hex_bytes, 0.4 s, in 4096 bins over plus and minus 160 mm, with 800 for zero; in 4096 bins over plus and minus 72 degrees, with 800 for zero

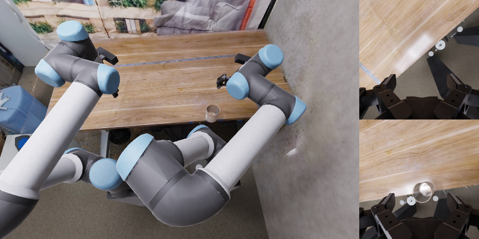R 204 696 512, -24 93 26, 95 28 -11, 85. L -320 647 476, 2 100 -1, 80 -2 -60, 85. Camera 954, -2 89 46, 100 2 0

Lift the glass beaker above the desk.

7BC95395192188B652005800800800800800800002
